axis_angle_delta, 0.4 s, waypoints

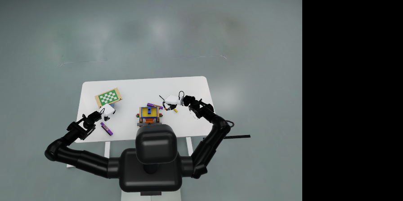R 431 -114 184, -41 60 -69, 80 60 5, 12, tips -44 126 182, -48 162 202, -49 123 148, -68 130 138, -88 137 128. L 383 291 167, -9 -15 -98, 82 -57 1, 37, tips 36 108 189, 39 181 200, 43 125 148, 65 130 140, 85 134 133. Camera -90 -7 1309, 47 0 -88, -1 -100 0

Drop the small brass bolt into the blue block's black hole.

right position: 1.2 8.1 -0.4; rotation: 0.77 0.61 -0.18 19.4; gripper: 0.5; thumb: 0.0 -0.1 0.0
left position: 0.0 0.0 0.0; rotation: -0.05 0.44 -0.90 0.1; gripper: 4.4; thumb: 0.0 0.1 0.0; index: 0.0 0.0 0.0
